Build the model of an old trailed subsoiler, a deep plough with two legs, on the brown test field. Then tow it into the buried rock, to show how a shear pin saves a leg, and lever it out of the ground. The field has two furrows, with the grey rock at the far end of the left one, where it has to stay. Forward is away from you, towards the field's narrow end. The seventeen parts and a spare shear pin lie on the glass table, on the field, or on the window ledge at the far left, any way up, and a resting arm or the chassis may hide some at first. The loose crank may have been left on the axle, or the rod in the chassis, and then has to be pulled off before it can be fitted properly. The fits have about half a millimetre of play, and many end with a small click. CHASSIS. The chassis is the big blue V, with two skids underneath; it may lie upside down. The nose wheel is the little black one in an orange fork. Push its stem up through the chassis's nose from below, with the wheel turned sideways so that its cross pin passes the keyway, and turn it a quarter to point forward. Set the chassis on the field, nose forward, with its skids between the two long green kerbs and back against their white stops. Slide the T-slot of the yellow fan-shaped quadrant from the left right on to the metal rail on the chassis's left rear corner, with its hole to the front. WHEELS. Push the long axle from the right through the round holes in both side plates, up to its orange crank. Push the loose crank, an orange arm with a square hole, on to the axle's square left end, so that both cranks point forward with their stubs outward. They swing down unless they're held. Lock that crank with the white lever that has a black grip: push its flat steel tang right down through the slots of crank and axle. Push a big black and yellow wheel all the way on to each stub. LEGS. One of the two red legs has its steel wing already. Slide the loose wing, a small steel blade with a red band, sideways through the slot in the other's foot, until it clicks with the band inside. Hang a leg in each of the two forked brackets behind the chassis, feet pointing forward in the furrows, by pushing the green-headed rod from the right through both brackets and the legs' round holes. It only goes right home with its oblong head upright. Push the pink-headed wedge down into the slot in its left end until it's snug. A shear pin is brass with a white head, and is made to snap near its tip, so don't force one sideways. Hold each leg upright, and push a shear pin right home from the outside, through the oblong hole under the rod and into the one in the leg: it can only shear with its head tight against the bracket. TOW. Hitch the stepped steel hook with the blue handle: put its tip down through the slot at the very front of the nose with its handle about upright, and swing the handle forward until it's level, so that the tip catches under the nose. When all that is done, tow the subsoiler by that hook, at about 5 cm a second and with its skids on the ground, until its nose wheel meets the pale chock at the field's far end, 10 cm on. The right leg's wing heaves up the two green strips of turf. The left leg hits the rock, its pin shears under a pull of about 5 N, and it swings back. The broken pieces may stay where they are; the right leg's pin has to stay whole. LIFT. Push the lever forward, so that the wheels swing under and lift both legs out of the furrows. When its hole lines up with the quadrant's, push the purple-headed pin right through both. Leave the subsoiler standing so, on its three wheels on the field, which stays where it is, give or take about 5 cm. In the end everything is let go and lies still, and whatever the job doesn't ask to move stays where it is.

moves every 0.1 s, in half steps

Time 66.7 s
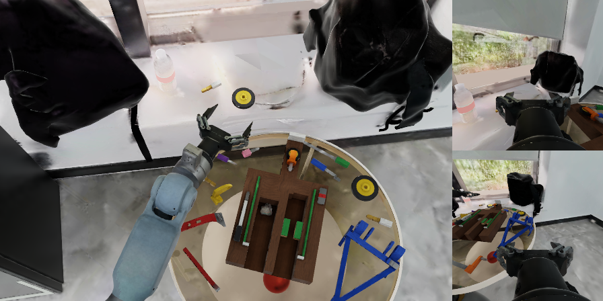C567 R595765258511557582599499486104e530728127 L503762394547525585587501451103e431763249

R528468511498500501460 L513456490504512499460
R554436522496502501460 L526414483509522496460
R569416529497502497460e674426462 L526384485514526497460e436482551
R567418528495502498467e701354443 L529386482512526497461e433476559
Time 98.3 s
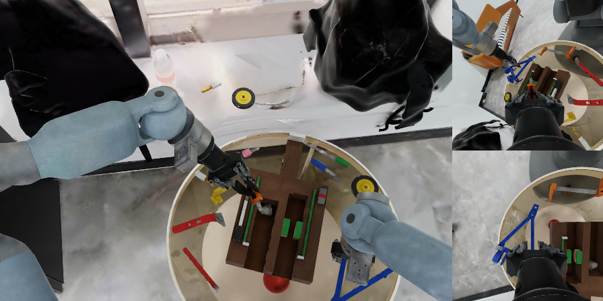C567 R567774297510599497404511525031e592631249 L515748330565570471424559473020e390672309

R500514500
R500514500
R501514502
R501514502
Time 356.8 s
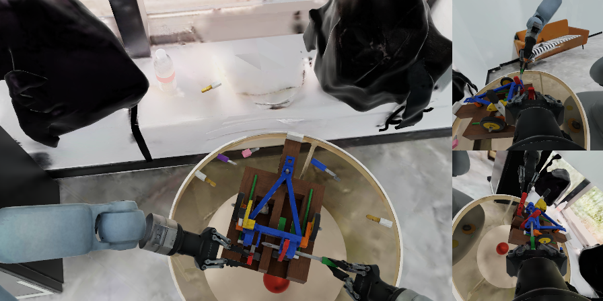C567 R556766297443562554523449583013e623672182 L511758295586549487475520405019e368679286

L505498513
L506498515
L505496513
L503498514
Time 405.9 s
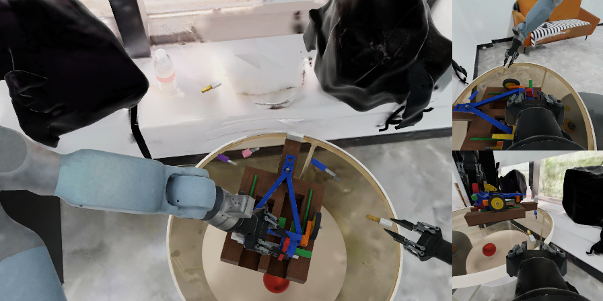C567 R603792325429545554561499580032e616697230 L533759303568571483474501403036e401662314

hold
hold
R501498502501500502468
R501498502501500502468
R502502499500500500479
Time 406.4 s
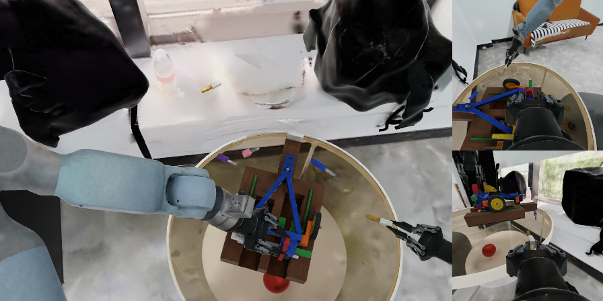C567 R603792325429544555561499579016e616698230 L533759303568571483474501403036e401662314

R499502498500500500485
R499502498500500500485
R499502498500500500485
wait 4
L500500500500500500495
L500500500500500500495
L500500500500500500494
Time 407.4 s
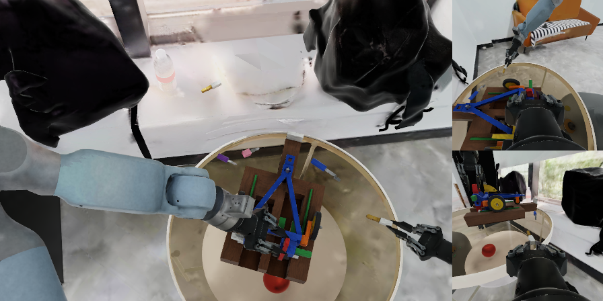C567 R603792326429544555561499579016e616698230 L533759303568571483474501403032e401662314

L500502500500500500494
L500500500500500500494
L500500500500500500494
L500502500500500500494
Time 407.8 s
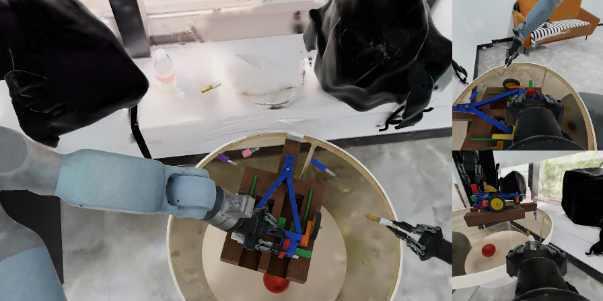C567 R603792326429544555561499579016e616698230 L533759304568571483474501403024e401662314

L500502500500500500494
L499502498500500500494
L499500498500500500494
L499500498500502500494
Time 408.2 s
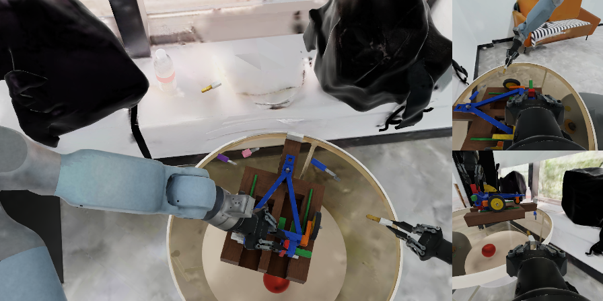C567 R603792326429544555561499579016e616698230 L533759304568571483474501403019e401662314

L497500499500502500495
L498502501500500500495
L500502500500500500507
hold
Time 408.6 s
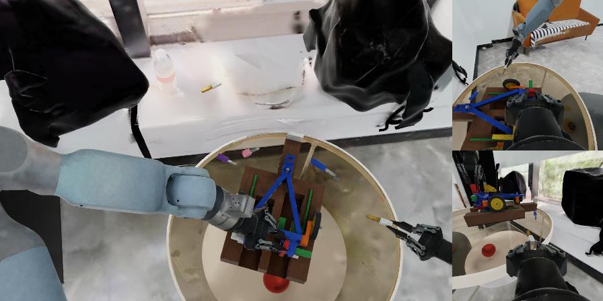C567 R603792326429544555561499579016e616697230 L533759304568571483474501403019e401662314

hold
hold
R500498500500504500490
R499494498500508500490
R497494497500518500490
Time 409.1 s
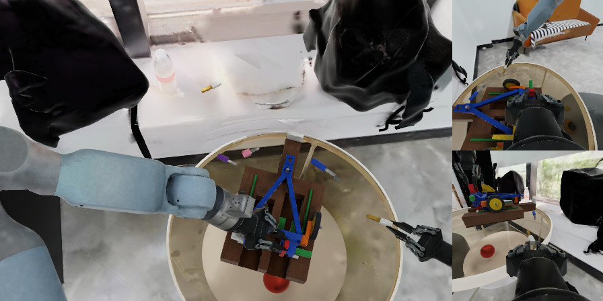C567 R603792325432544559565498576016e618695227 L533759304568571483474501403019e401662314

R494494496500528500490
R486494492499530503490
R480494493499530503490
R480494493499526503490
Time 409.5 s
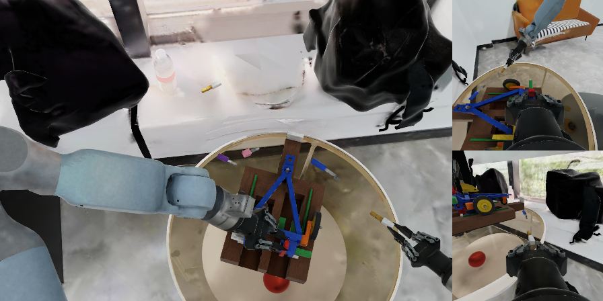C567 R604792324448545573581498559016e622687217 L533759304568571483474501403019e401662314

R478496494499524503490
R484496498501512502490
R487496499
R499496503
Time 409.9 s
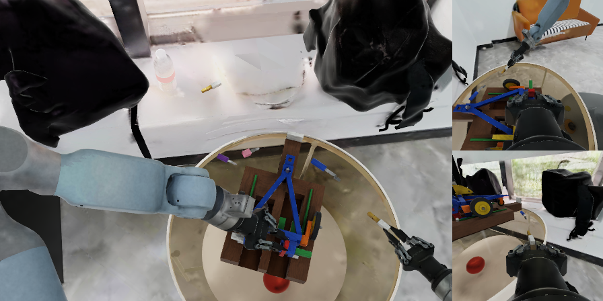C567 R601792323453545576585499553016e623685213 L533759304568571483474501403019e401662314

R501496504
R501496504
R501496504
R502496506
R502496506
R501496504
R501496504
R501496504
R501496504
R501496504
R501496504
R501498504
R501498504
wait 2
R501498502500500500518
R500498500500500500518
R500498500500500500515
R500500500500500500505
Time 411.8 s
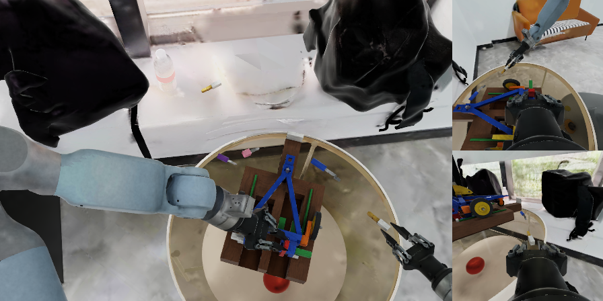C567 R601792323453545576585499553032e623685214 L533759304568571483474501403019e401662314

hold
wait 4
R500500500500486500500
R500500500500470500500
R511500506501468497500
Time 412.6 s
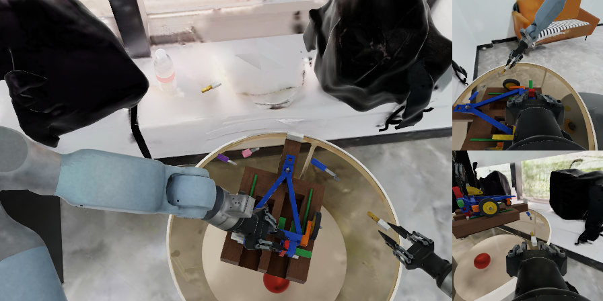C567 R599791323442544569576500565032e622687218 L533759304568571483474501403019e401662314

R516502507501468497500
R512504504501482497500
R515504505
R506504498
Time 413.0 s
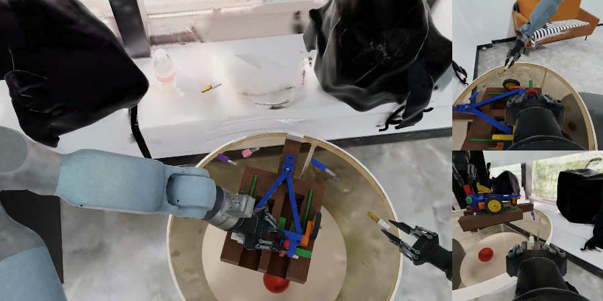C567 R601791324435544562569499572032e620691223 L533759304568571483474501403019e401662314

hold
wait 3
R499504496
R499506496
R499504496
